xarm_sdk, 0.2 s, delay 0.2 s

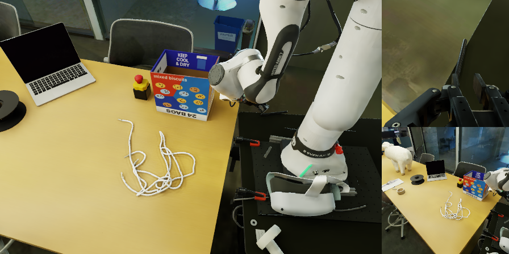R 120 -229 85, -62 -36 -70, -49 87 0, 26. Camera 339 521 839, 7 -62 -78, -99 -11 0
arm.set_servo_cartesian([120.0, -228.6, 84.8, -179.6, -45.9, -150.7])
arm.set_gripper_position(249)

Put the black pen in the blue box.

arm.set_servo_cartesian([104.0, -246.2, 24.5, -179.8, -52.2, -151.2])
arm.set_gripper_position(245)
